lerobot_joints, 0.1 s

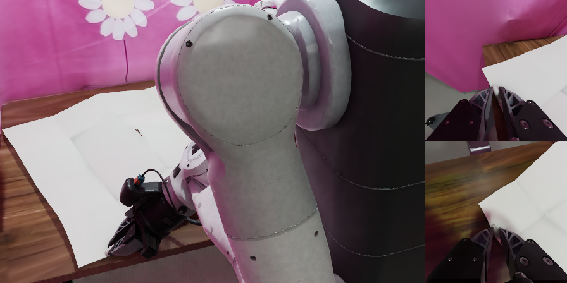R joints -19 -82 -5 -37 6 -45 81, 438 -43 22, -37 13 -92, 31 95 1, 11. L joints 118 -99 -83 -118 -31 7 81, 227 313 24, 18 71 -69, 97 -23 1, 13. Camera -393 335 704, 76 -24 -60, -30 -95 0
{"right_j1.pos": -19.0, "right_j2.pos": -82.4, "right_j3.pos": -5.3, "right_j4.pos": -37.4, "right_j5.pos": 5.7, "right_j6.pos": -44.7, "right_j7.pos": 81.0, "right_grip.pos": 14, "left_j1.pos": 118.2, "left_j2.pos": -99.0, "left_j3.pos": -83.1, "left_j4.pos": -118.5, "left_j5.pos": -30.6, "left_j6.pos": 7.4, "left_j7.pos": 80.9, "left_grip.pos": 16}

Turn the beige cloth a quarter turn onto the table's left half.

{"right_j1.pos": -18.5, "right_j2.pos": -82.3, "right_j3.pos": -6.2, "right_j4.pos": -37.3, "right_j5.pos": 6.1, "right_j6.pos": -44.3, "right_j7.pos": 80.6, "right_grip.pos": 0, "left_j1.pos": 118.3, "left_j2.pos": -99.1, "left_j3.pos": -83.1, "left_j4.pos": -118.2, "left_j5.pos": -30.5, "left_j6.pos": 7.4, "left_j7.pos": 81.2, "left_grip.pos": 0}
